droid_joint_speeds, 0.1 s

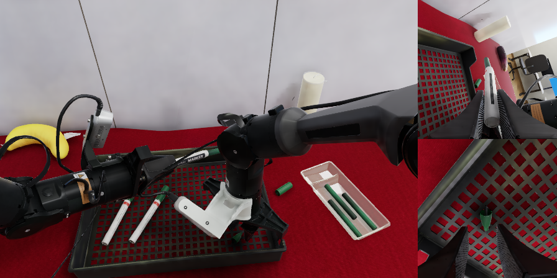R joints 37 124 -78 -3 52 -93, 299 -64 38, -2 -1 -100, 70 71 -2, 28. L joints -15 109 -39 51 -55 -84, 360 61 162, 51 -81 -28, -23 -44 87, 13. Camera -16 6 570, 73 -4 -69, -8 -100 -3

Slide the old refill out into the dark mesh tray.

[-0.06, -0.46, 0.09, 0.10, 0.02, 0.00, 0.72, -0.02, 0.17, 0.02, -0.21, -0.43, 0.22, 1.00]
